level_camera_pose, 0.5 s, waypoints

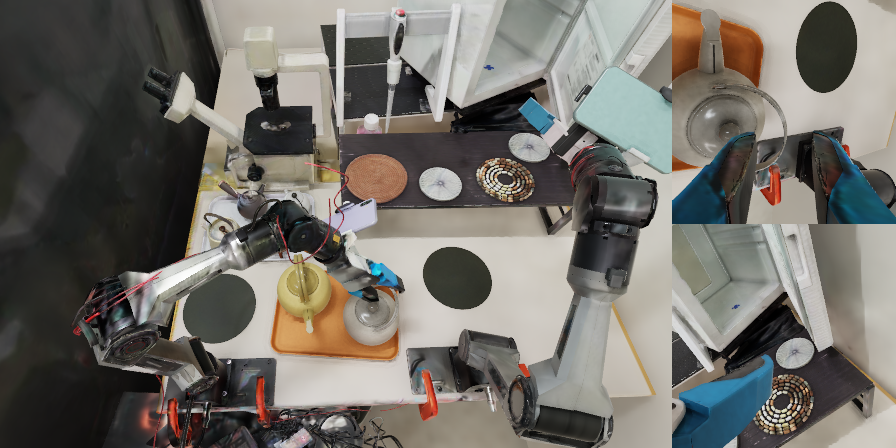R 380 466 506, 34 39 86, 84 28 -46, 110. L 96 735 310, 53 84 7, 84 -54 12, 43. Camera 905, -1 84 54, 100 1 0
R595617376534539586584528454110 L524684327553584507584446512043

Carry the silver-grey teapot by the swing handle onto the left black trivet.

R595616376534540585584528454111 L525683326554584505583446512041
